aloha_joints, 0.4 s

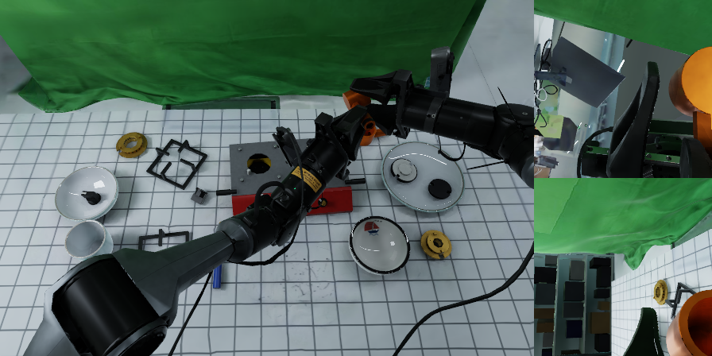R joints -3 112 -81 83 50 -29, 493 -137 236, 52 80 -28, -1 -33 -95, 54. L joints -45 123 -81 -4 -48 -105, 448 -126 237, 75 -65 17, 10 35 93, 18. Camera 89 18 676, 49 1 -87, 1 -100 0
[-0.787, 2.151, -1.409, -0.072, -0.840, -1.835, 0.18, -0.045, 1.952, -1.420, 1.446, 0.876, -0.499, 0.55]

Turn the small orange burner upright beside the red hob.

[-0.787, 2.151, -1.409, -0.072, -0.840, -1.836, 0.00, -0.043, 1.952, -1.420, 1.446, 0.874, -0.499, 0.12]
